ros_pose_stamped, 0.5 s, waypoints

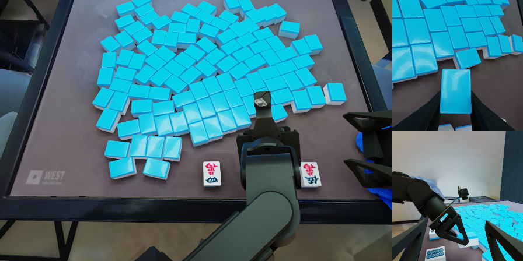R 533 -143 160, 24 93 27, 97 -25 -1, 79. L 576 -38 65, 63 -28 -73, -4 -94 33, 35. Camera 418 111 485, 37 0 -93, -1 -100 -1
right_pose: {position: {x: 0.5331, y: -0.1429, z: 0.1604}, orientation: {x: -0.480, y: -0.369, z: -0.627, w: 0.490}}
right_gripper: {position: 0.0791}
left_pose: {position: {x: 0.5764, y: -0.0378, z: 0.0650}, orientation: {x: 0.929, y: 0.038, z: 0.331, w: 0.164}}
left_gripper: {position: 0.0349}

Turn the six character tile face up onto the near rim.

right_pose: {position: {x: 0.5171, y: -0.0850, z: 0.1598}, orientation: {x: -0.457, y: -0.397, z: -0.598, w: 0.526}}
right_gripper: {position: 0.0796}
left_pose: {position: {x: 0.5297, y: -0.0158, z: 0.1218}, orientation: {x: 0.848, y: 0.132, z: 0.308, w: 0.410}}
left_gripper: {position: 0.0246}
